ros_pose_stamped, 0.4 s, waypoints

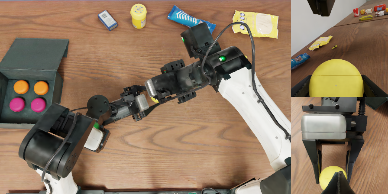R 289 -9 220, 1 63 -77, 88 36 30, 0. L 302 -8 142, 39 -92 -1, -89 -37 -25, 49. Camera 31 31 906, 33 -1 -94, -1 -100 1
right_pose: {position: {x: 0.2890, y: -0.0095, z: 0.2203}, orientation: {x: -0.488, y: -0.805, z: -0.291, w: 0.171}}
right_gripper: {position: 0.0000}
left_pose: {position: {x: 0.3023, y: -0.0080, z: 0.1417}, orientation: {x: 0.538, y: -0.467, z: 0.629, w: 0.312}}
left_gripper: {position: 0.0490}

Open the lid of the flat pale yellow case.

right_pose: {position: {x: 0.2879, y: -0.0132, z: 0.1968}, orientation: {x: -0.510, y: -0.803, z: -0.255, w: 0.173}}
left_pose: {position: {x: 0.2993, y: -0.0096, z: 0.1437}, orientation: {x: 0.534, y: -0.470, z: 0.624, w: 0.324}}
left_gripper: {position: 0.0379}
